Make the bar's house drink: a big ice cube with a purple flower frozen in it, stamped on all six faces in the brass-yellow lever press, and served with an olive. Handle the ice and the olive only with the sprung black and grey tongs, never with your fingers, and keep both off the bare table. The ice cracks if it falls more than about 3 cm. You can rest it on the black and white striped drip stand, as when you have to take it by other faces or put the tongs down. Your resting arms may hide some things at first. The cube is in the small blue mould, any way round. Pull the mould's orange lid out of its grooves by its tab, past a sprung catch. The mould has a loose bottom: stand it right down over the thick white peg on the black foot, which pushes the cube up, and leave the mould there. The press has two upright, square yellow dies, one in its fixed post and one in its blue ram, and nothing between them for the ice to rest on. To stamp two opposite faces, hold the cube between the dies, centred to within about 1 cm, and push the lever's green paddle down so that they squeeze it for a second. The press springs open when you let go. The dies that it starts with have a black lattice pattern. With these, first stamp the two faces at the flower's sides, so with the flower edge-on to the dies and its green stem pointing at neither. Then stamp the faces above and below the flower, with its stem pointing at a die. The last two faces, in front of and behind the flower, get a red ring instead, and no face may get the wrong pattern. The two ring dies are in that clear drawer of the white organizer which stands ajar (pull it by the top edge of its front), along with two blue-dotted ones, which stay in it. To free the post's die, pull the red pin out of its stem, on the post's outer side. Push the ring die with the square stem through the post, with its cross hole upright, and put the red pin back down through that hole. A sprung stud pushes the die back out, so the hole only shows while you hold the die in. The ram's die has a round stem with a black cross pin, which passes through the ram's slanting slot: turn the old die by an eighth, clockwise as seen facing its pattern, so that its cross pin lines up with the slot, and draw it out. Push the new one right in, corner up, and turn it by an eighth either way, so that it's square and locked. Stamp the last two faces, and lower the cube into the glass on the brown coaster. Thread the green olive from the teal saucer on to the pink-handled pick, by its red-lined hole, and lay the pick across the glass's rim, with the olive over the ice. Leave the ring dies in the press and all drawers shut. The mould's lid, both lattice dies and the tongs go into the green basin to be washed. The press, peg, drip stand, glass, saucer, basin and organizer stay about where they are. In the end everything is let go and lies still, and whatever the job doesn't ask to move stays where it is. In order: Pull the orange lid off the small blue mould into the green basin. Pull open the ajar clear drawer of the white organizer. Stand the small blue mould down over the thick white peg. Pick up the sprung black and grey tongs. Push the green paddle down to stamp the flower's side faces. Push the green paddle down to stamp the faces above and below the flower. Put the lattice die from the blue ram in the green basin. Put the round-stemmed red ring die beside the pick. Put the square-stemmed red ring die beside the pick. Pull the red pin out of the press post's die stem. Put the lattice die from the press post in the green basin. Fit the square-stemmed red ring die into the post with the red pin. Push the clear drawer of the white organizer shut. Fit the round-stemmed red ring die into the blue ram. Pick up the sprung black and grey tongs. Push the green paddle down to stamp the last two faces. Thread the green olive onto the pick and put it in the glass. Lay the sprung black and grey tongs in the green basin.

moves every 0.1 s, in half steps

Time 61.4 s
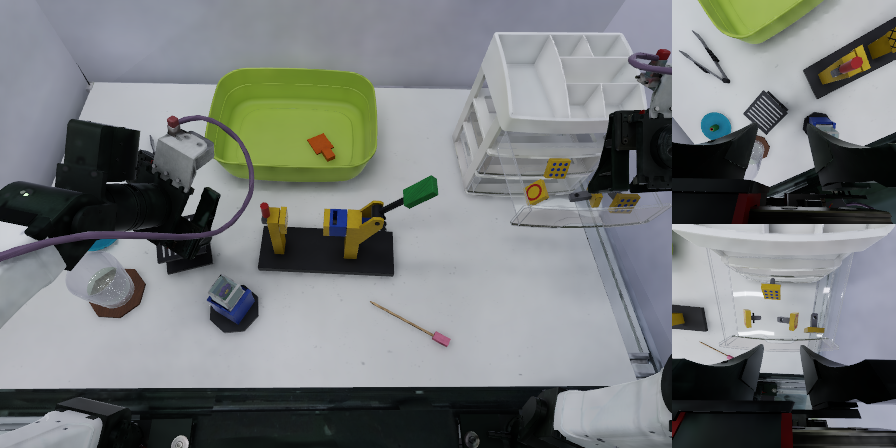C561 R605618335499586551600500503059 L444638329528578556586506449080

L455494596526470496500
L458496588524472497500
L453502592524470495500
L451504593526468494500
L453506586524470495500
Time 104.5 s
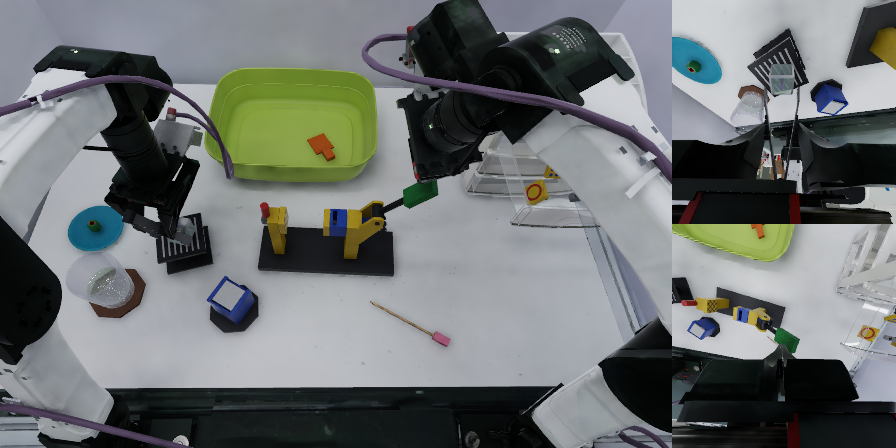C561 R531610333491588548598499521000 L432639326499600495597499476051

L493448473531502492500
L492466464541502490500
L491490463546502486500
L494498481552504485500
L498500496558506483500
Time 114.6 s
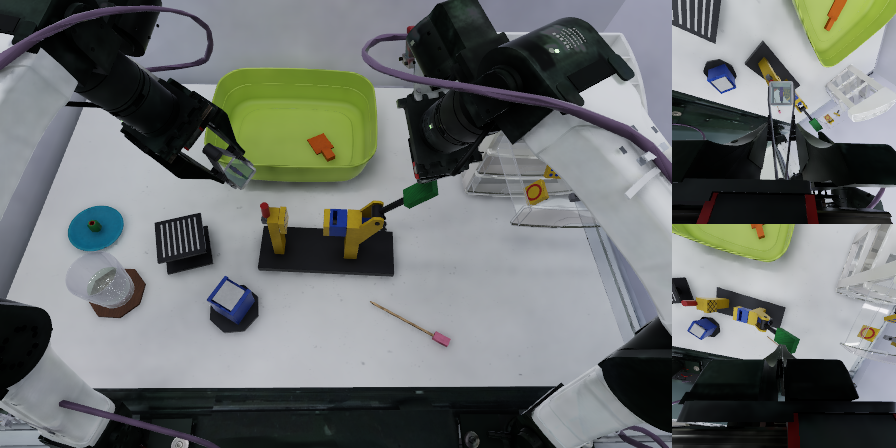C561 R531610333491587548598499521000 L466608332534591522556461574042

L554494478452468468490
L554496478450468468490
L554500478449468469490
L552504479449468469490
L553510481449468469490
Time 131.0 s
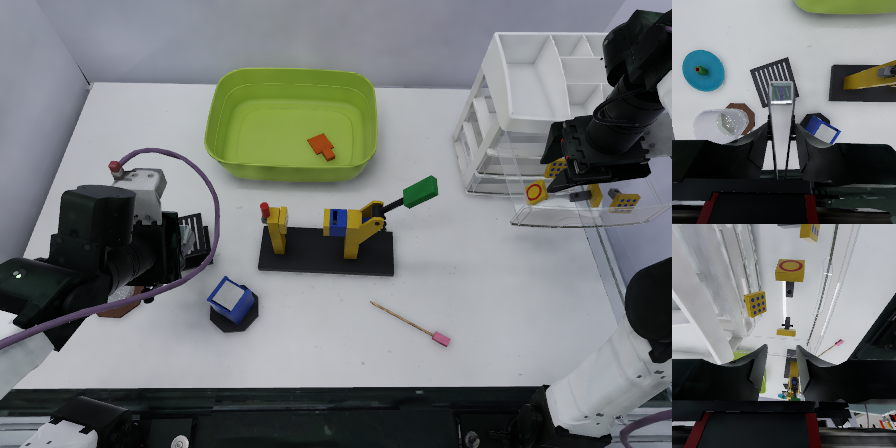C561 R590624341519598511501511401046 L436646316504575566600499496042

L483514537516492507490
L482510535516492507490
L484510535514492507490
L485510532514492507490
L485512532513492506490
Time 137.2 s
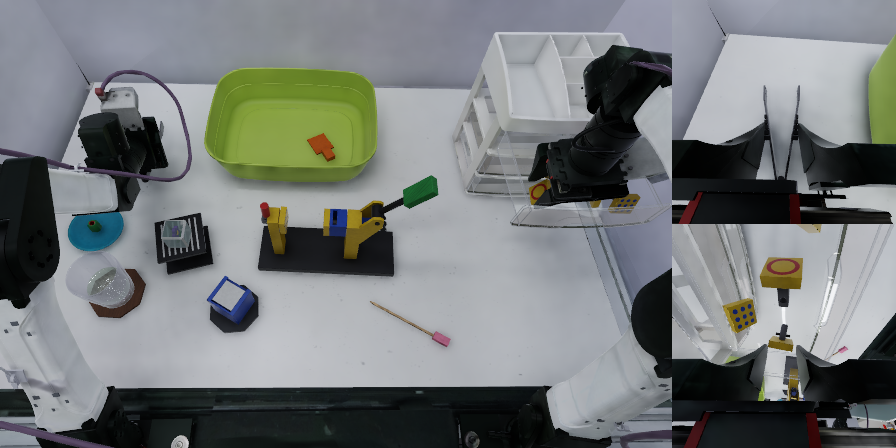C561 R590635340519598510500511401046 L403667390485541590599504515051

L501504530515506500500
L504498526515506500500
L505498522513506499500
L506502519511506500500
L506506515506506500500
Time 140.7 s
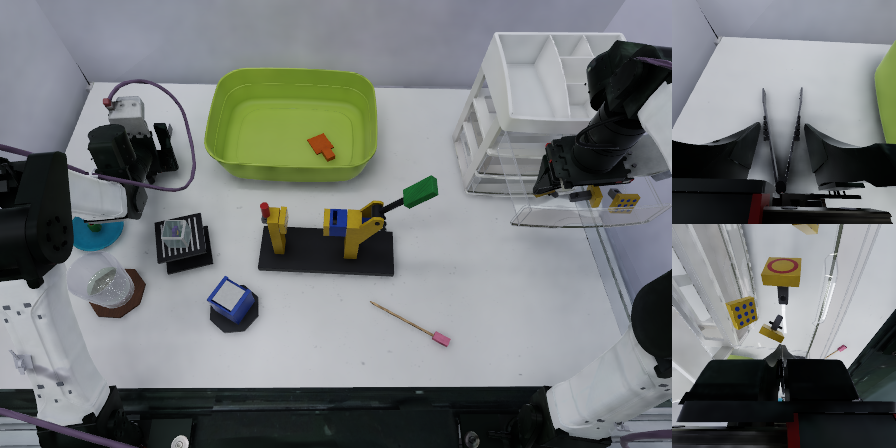C561 R590631340519598511500512401000 L404672393487535593599503512072

R508444499502500499500 L503406497
R503432490502498499500 L531376485501514502500
R495424483502496499500 L559360474500526504500
R468424463508484499500 L585372455494540507500
R440428447512474497500 L604396436487550510500
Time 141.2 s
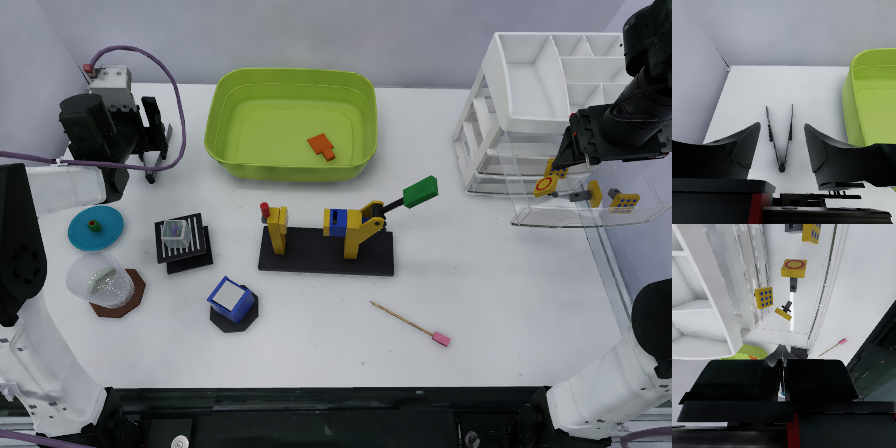C561 R589616340520596519502519402000 L408649391495532595600506503072

R421458433504468498500 L608434430480552508500
R411476428500464500500 L604466428475550508500
R418500432494466500500 L594486429475544508500
R424528440485468500500 L588490430475542508500
R424538445483470500500 L589480432479542506500
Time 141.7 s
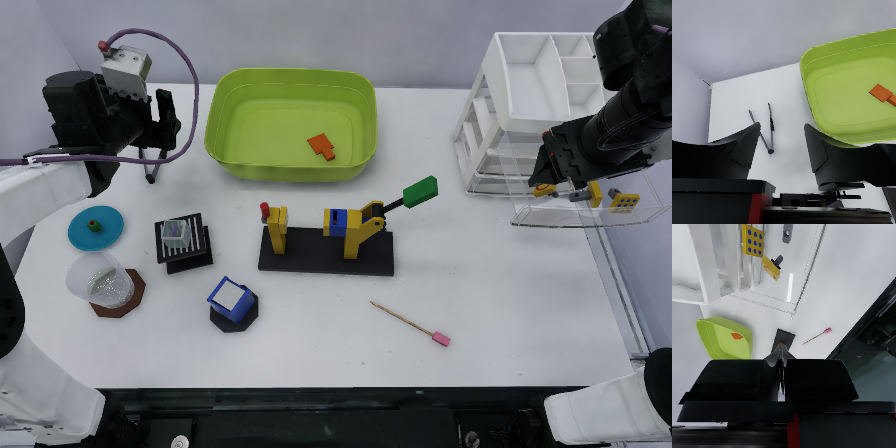C561 R573611328516596524523521405000 L422638383517539591597510477072

R424538445482470499500 L587468432481542508500
R449528458487478499500 L567472447487532505500
R451528459491480499500 L567466451489532505500
R450536458492480501500 L567462451489532505500
R437546450492476501500 L575458446487536505500
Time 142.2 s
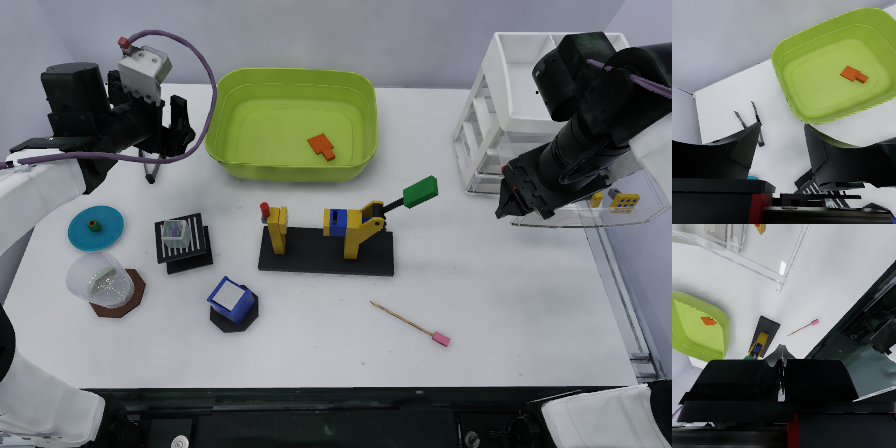C561 R561616319514597518539512408000 L432634376531546583591511460072

R446534468496482502500 L566462454491530504500
R447534476502484504500 L567462451493532503500
R446542479503486503500 L567470447491534504500
R433554469502480504500 L575470440489538505500
R447540481503486503500 L564470450491530504500
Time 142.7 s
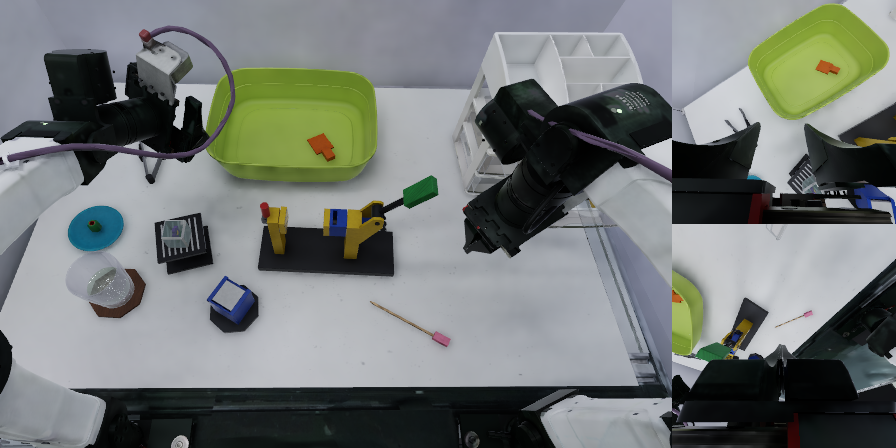C561 R551623310512598517553508415000 L442629370544550575582512444072

R448540484504488505500 L565468448491532504500
R448546484504488505500 L565472443491532506500
R437560472503484503500 L572474438490538506500
R449546480504488505500 L562480445491530504500
R451548485504490505500 L561480443491532504500
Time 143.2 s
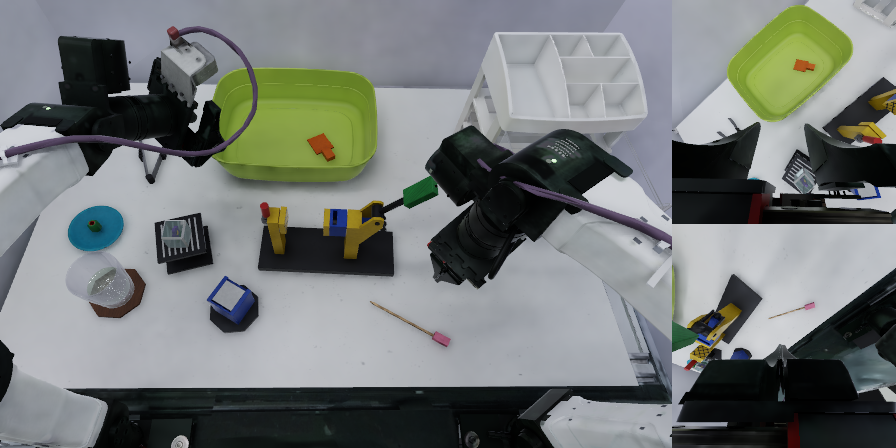C561 R541631304510598517562508422000 L451625365553554565571513431072

R452552487504490505500 L562482440491532504500
R443566476504486505500 L570482433489538505500
R451552481504488505500 L561482443490532502500
R454556486505490507500 L560486441490532502500
R455560490505492507500 L560494439488532503500
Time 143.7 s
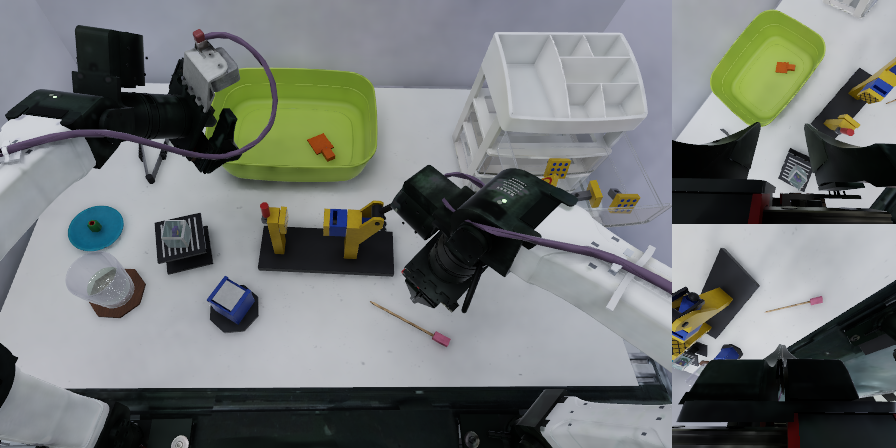C561 R534641299508598518569508428000 L460623359561557554559513420072

R449578482504488505500 L569498431487538505500
R458562487502492506500 L558500442488532503500
R458566493502494506500 L558506442486532503500
R459574495502494504500 L560516439483534505500
R457592485501492502500 L568520434481536508500
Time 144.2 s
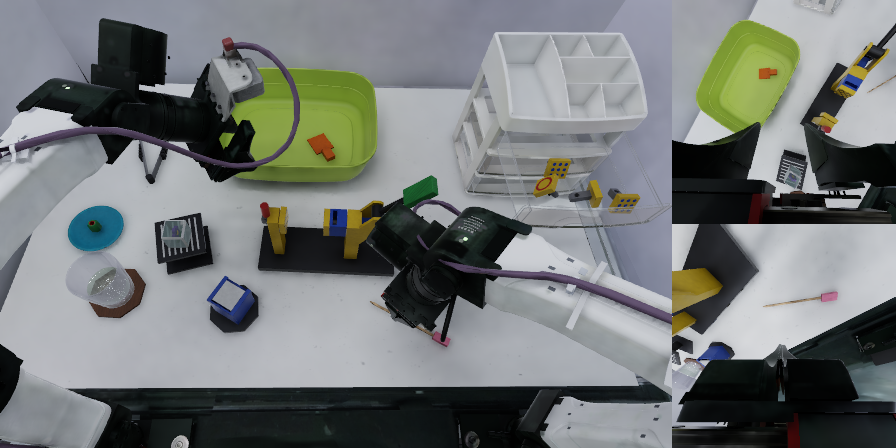C561 R528651295505598519575509434000 L470621353567560543544513411072

R464594485498492501500 L582526426480544508500
R472584494 L584534419478548509500
R478564505 L568532427480540508500
R483560505 L569534425480542508500
R486560503 L567534421480542508500
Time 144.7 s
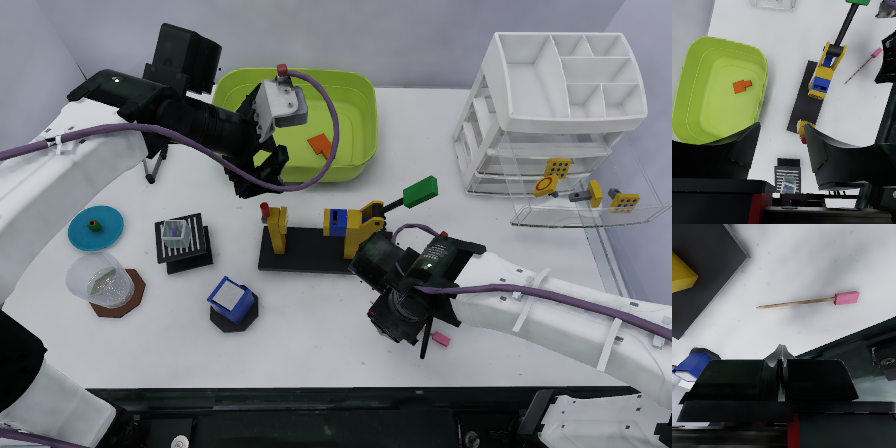C561 R524663293504598519577509437000 L483625345572566523522510403072

R492556501 L563528427481538506500
R496550500 L559532428481536506500
R496538500 L549534435481532506500
R496532500 L545532441483528505500
R498530496 L540528445483526505500
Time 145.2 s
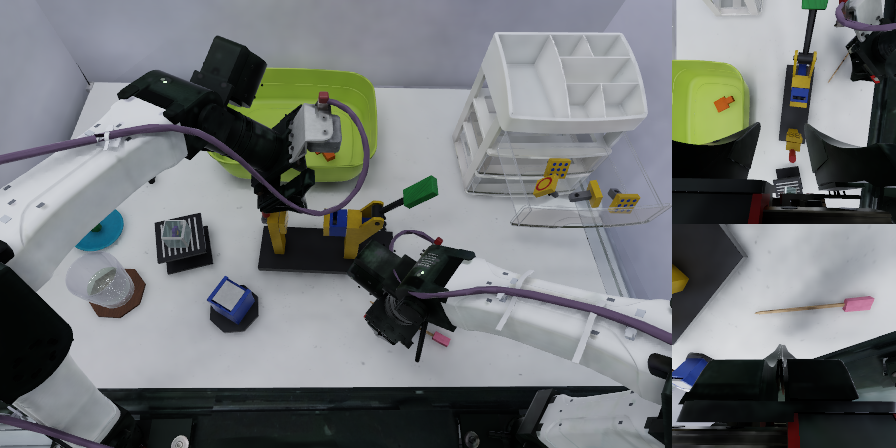C561 R524668294503598520577511437000 L493630338572569508504507400072

R500530496 L533524448484520504500
R501528493 L525520455486516502500
R501526493 L518522460486512502500
R501524493 L515524464486510502500
R503522492 L516530465486508502500
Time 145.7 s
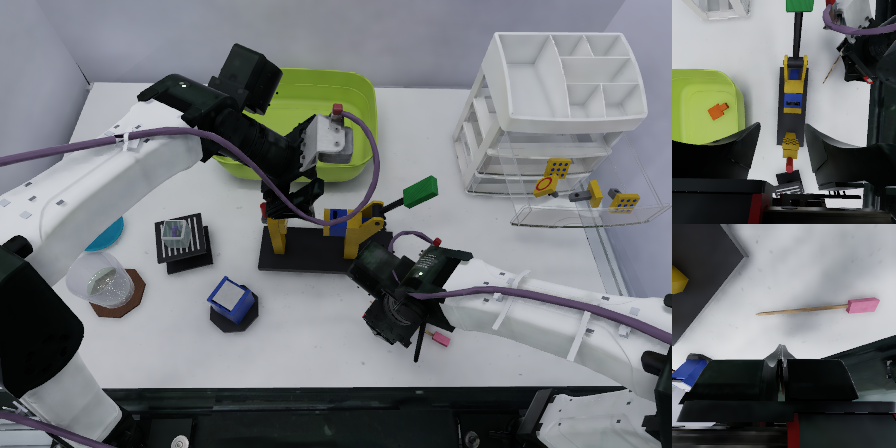C561 R523669294503598521577511437000 L496632336571570503499506400072

R503522492 L516532465486508502500
R505522491 L516534465487508501500
R503520492 L514532466486506502500
R500512496 L512532465486506502500
L511526468486506502500
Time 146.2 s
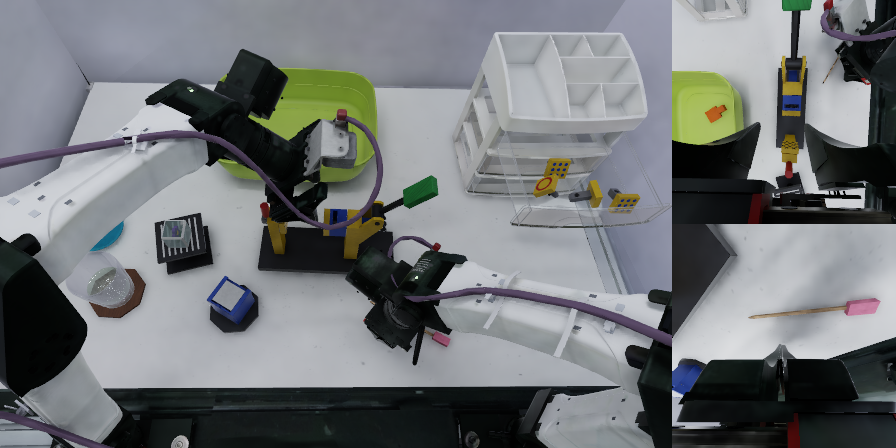C561 R524671293504598519576509436000 L497633336571570502498506400072

L509524468487506501500
L508524467486506502500
L508524467486506502500
L507520469487504501500
L504514477489502500500
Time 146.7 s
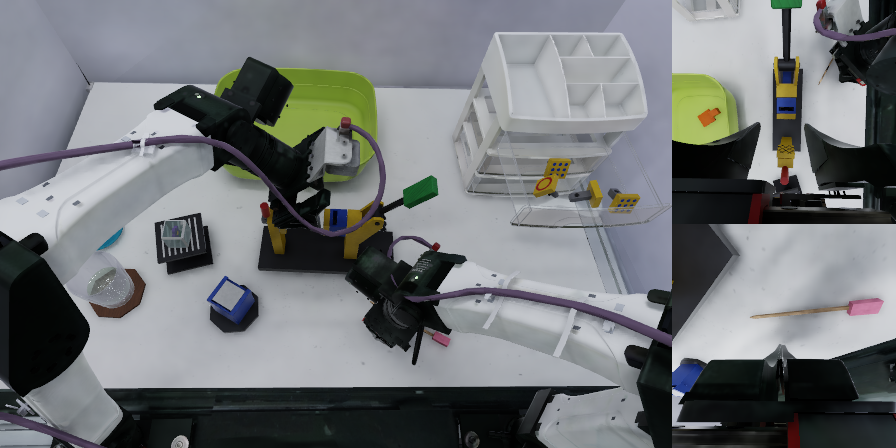C561 R524671293504598520576510436000 L498636333571570498495502400072

L498506486492500501500
L498498494
L497498497
L497498499
hold
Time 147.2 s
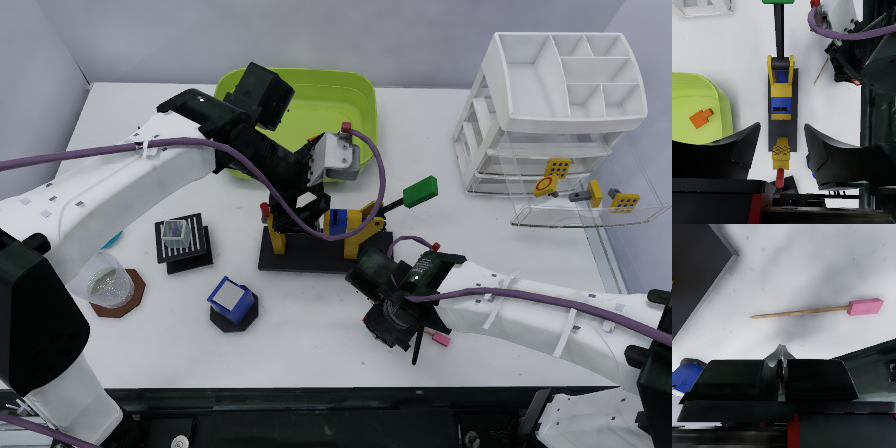C561 R524671293504598520576510436000 L498637332571570496495500400072

L499496503
L499496503
L500496504
L500494504
L500494506
L500494506
L502496504
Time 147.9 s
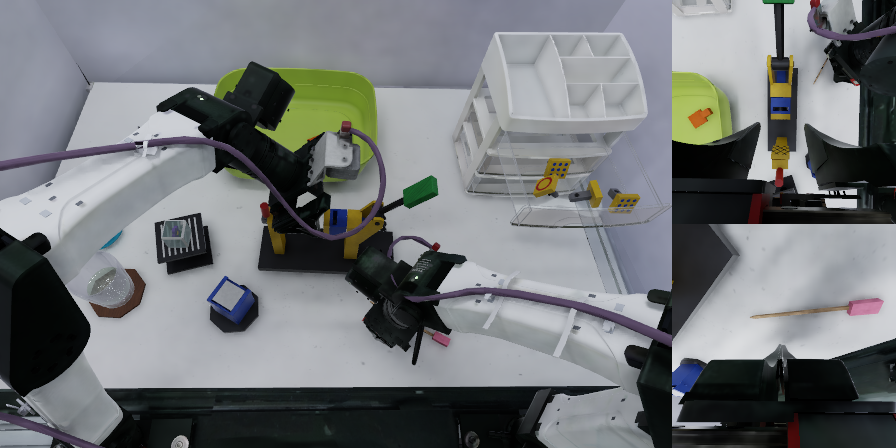C561 R524671293504598520576510436000 L498636332571570496495499400072

hold
hold
hold
R502478499500498500540 L501510502501500502492
R502456499500498500540 L503522503501502502492
R509428505501502502540 L506530504501502502494
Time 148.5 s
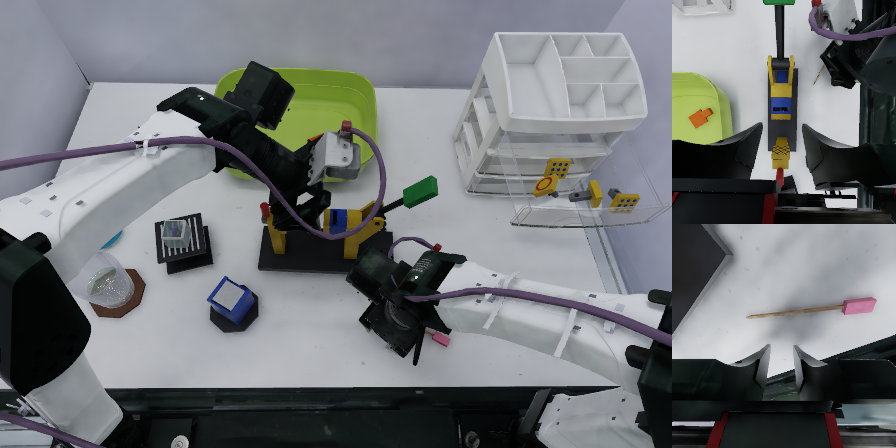C561 R525671292506598518576507436039 L498637332571570496495499400065

R509400518504506505517 L509536505
R507404523505508507513 L508534503
R529414529503514503506 L509532501
R550430532502518499500 L508532499
R563430537502522499500 L510532498
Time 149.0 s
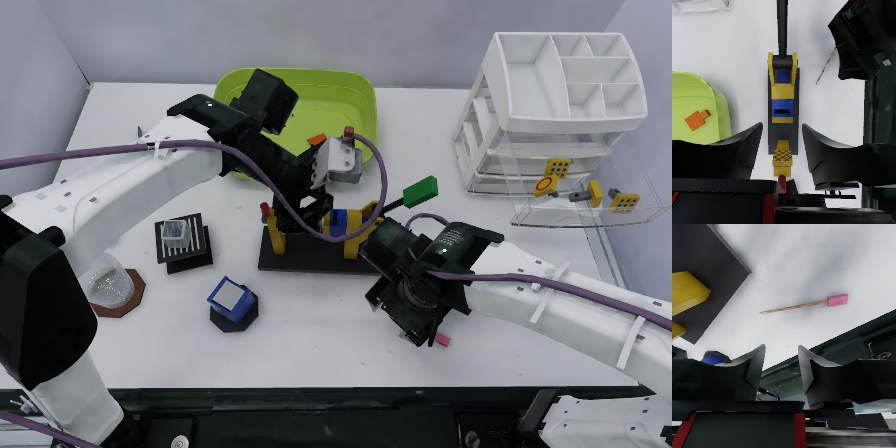C561 R529658296506598518571509430053 L499640333571570496495499400065

R563424544504522500500 L508534499
R562418546505522502500 L508532499
R564422545505522502500 L508532499
R547442531503514501500 L506526500
R548442528503514501500 L504522498
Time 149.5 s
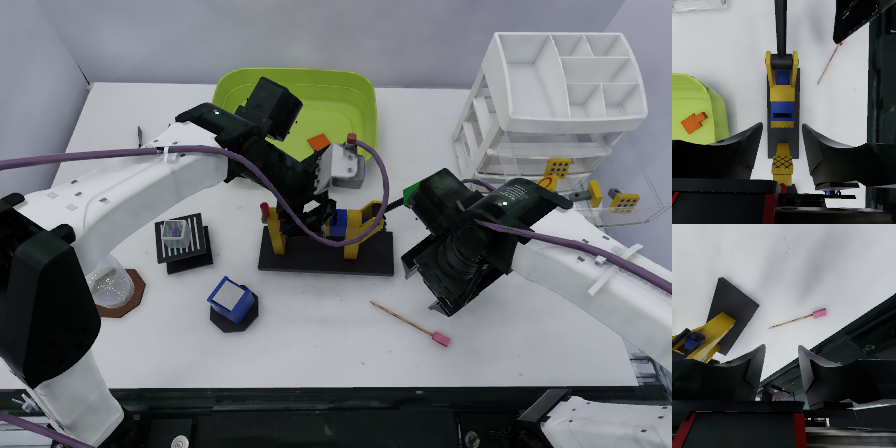C561 R540647304509598518558510419053 L500643333571570495494499400065

R550438532504514500500 L502518499
R558428543505518502500 L502518499
R547440535507514501500 L501518497
R547442531504514500500 L501518497
R551444529503514501500 L501516497
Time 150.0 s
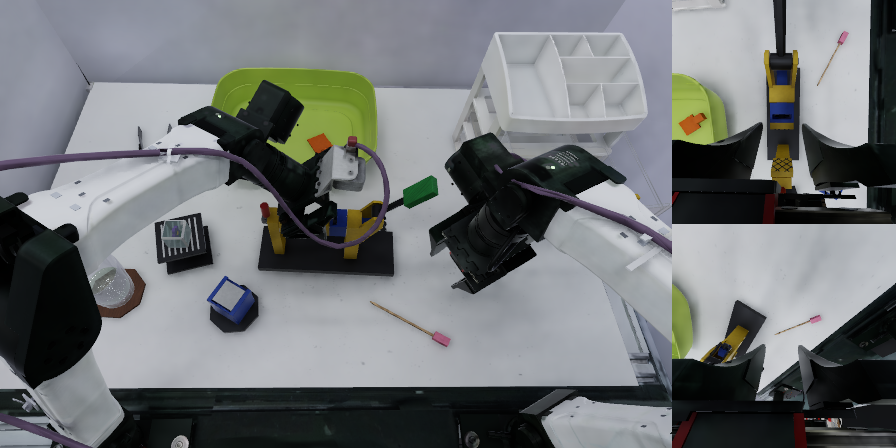C561 R549639310510598518548511413053 L501644332571570495494499400065

R562432542504520500500 L500510500
R551448535504516500500 L499504503
R548454532502514499500 L497502503
R551456531499516498500 L497502503
R563444544502522499500
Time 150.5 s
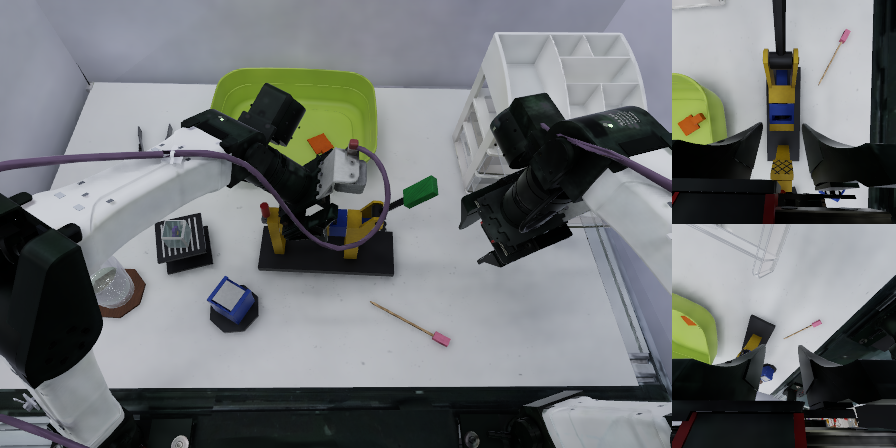C561 R558630317512598518535513407053 L501645332571571496494500400065

R551454535502516499500
R551456531502516499500
R553458530500516500500
R567448542502522499500
R555458534502518499500
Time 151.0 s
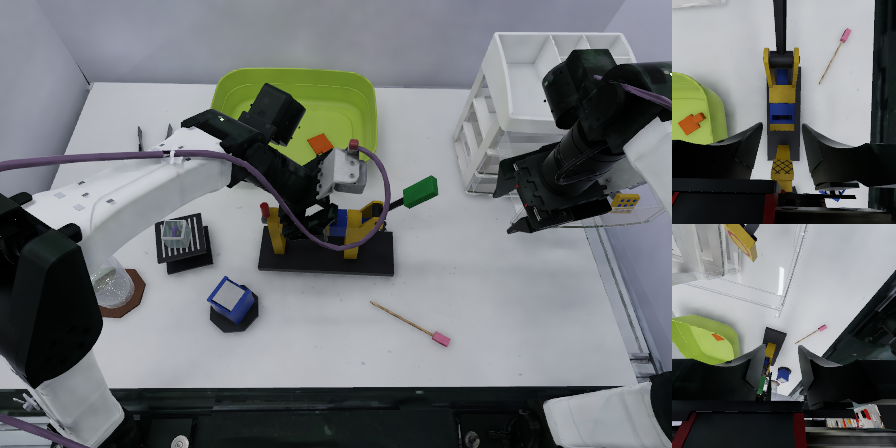C561 R570622325514597517521514403053 L501645332570571496494500400065

R553464530502518499500
R556466531502518499500
R569458543506524500500
R558464537506520500500
R559474534506520500500
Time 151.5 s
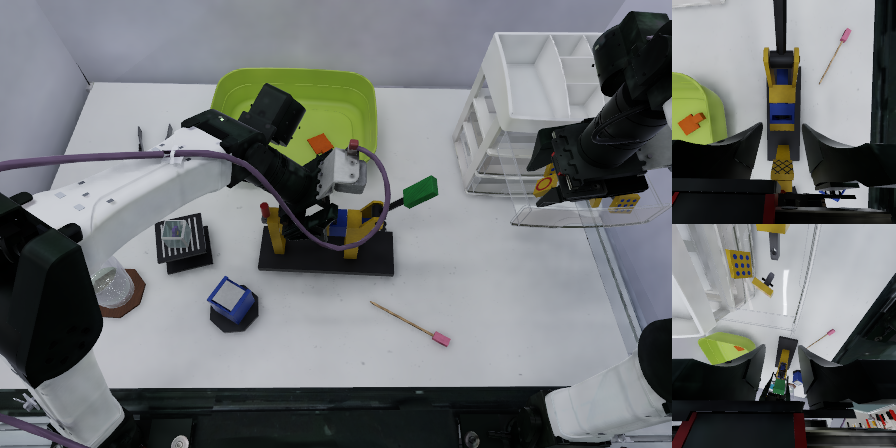C561 R580617332517597516507515401053 L501645332570571496494500400065

R561482538506522500500
R573482548508528499500
R560486541508524499500
R550498534504522498500
R542508528500518500500
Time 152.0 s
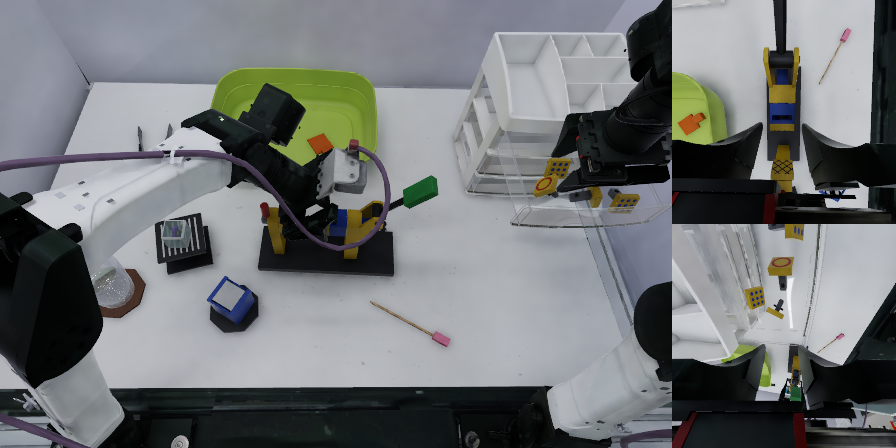C561 R590617338518597515495516401053 L501645332570571496494500400065

R543510532498518501500
R544514530497518499500
R540510525499516498500
R528500515502512499500
R522496511501510497500
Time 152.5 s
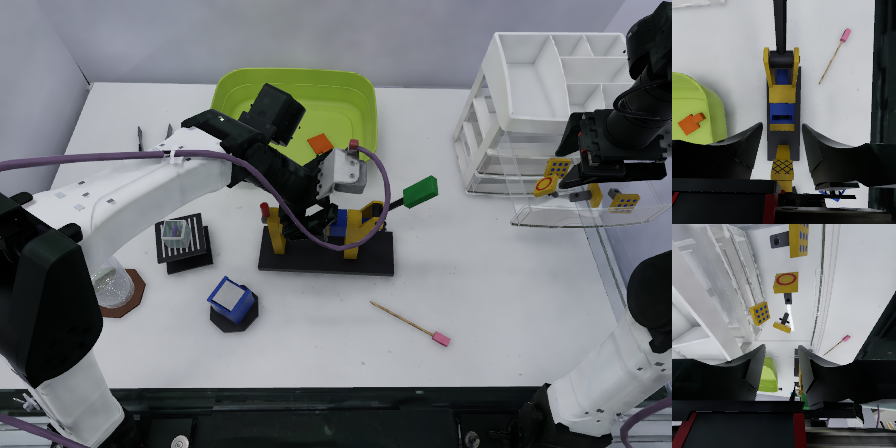C561 R595621342518598509488512401053 L501645332570571496494500400065

R516500508501508497500
R514506507499506498500
R514510507497506499500
R514512507497506499500
R513514506496506500500
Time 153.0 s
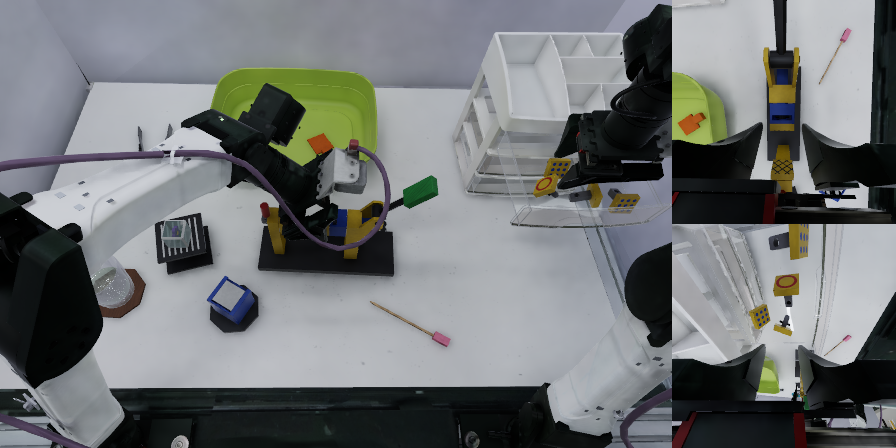C561 R595623343517598507486509401053 L501645332570571496494500400065

R513508506
R514502503
R513498501
R513496501
R512496502
R512496502
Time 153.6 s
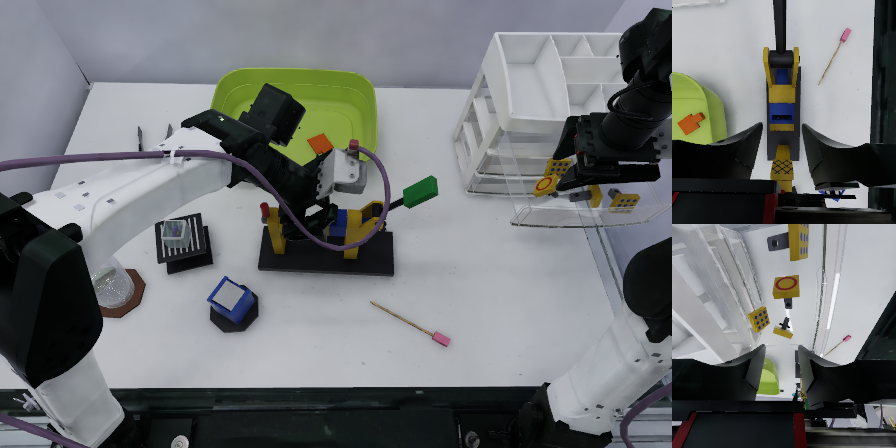C561 R595625343517598505486508401053 L501645332570571496495499400065

R512494502
R508496503
R505496502
R503496503
hold
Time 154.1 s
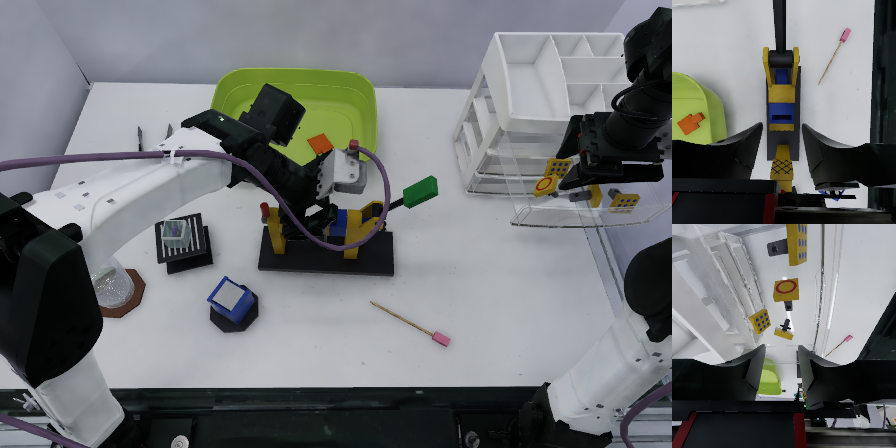C561 R596624343517598506484509402053 L501645332570571496495499400065

hold
hold
hold
hold
R497504499499508498500 L500498500500500500460
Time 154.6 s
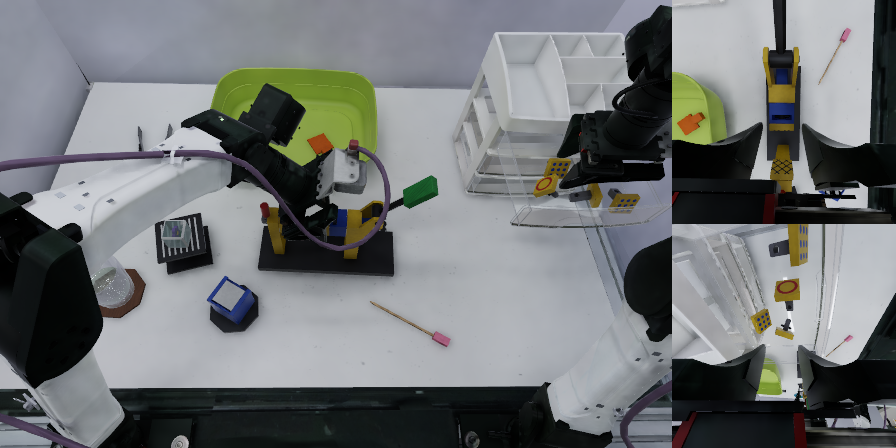C561 R597624343518598506484509402053 L501645332570571496495499400059

R493508499499518498500 L500498500500500500460
R493512499499528498500 L500498500500500500460
R494516496500534500500 L501498502500500500468
R491522495498526501500 L501498502500500500468
R491526493498518501500 L501498502500500500468
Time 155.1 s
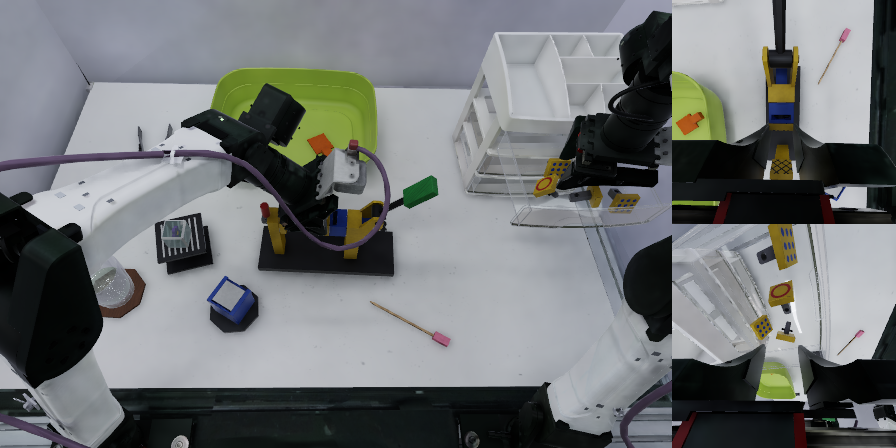C561 R597626343519598502469508405053 L501645332570571495495499400034

R490522496500510500500 L501498502511500500490
R489522500 L500498500520500501490
R491516504 L500498500534500499490
R489514505506500498500 L500498500549500498490
R491512504507498497500 L501500502556498499490
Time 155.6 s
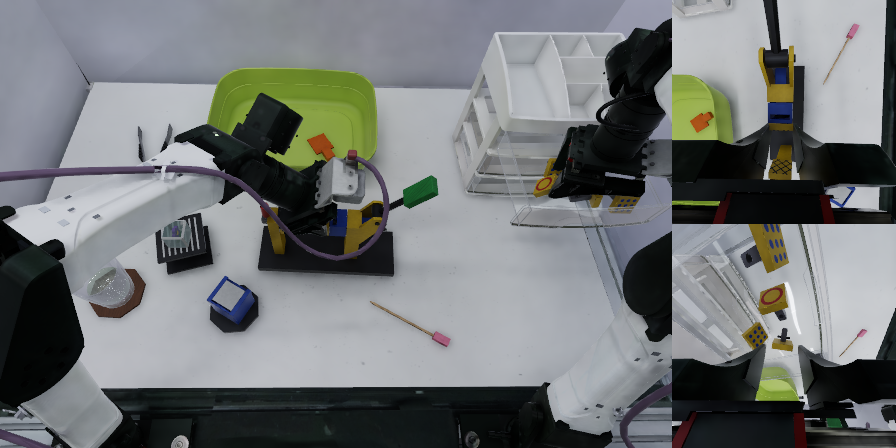C561 R597631342519598498465505407053 L500645332571570505495512401034

R491510504507498497500 L501500502558498498490
R491510504508498499500 L501500502556498499490
R491504504510498498500 L501500502556500499490
R491498504510498498500 L501500502543500500490
R490498502510498498500 L501500502543500500490
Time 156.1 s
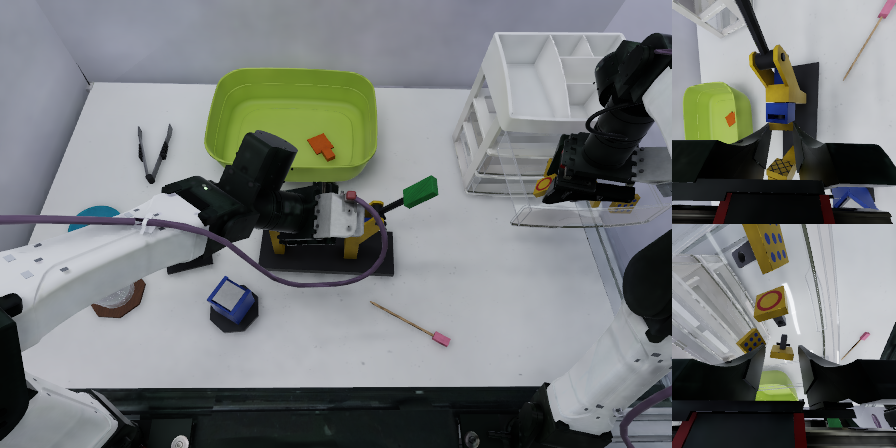C561 R597636343519598498465505407053 L500645332572565525495540409034

R488498503510498498500 L501500502545500499490
R489496500508498499500 L500500500554500500490
R489492500508498499500 L501500502558498498490
R492488501508498499500 L501500502553498498490
R491488499508498499500 L501500502547498498490
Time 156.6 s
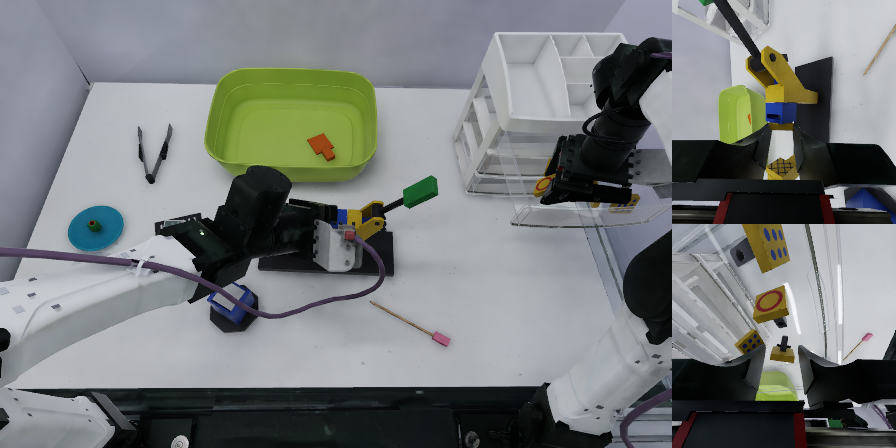C561 R597637343519598499465505407053 L500645332573554542496564423034

R491488499508496499500 L501500502532500500490
R491488499508496499500 L501500502522500500490
R491488499506498500500 L501500502513500501490
R494490500 L501500502512500502490
R496498502 L501500502512500502490
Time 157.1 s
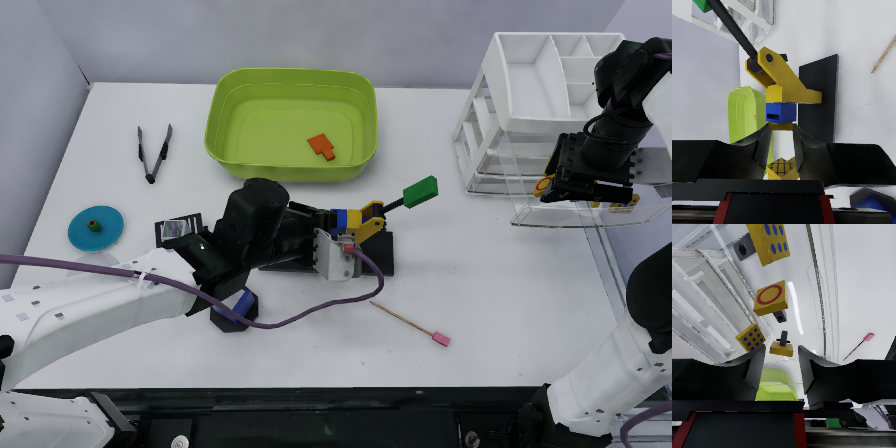C561 R596635343520598502466509407053 L500645332573551545496569428034

L501500502512500502490
R500504500 L500500500511500500490
R499504498 L501500502511500500490
R499504498 L500500500511500500490
R499504498 L501500502511500500490
L501500502511500500490
L501500502511500500490
L501500502511500500490
L500500500511500500490
L500500500511500500490
L501500502511500500490
L501500502509500501490
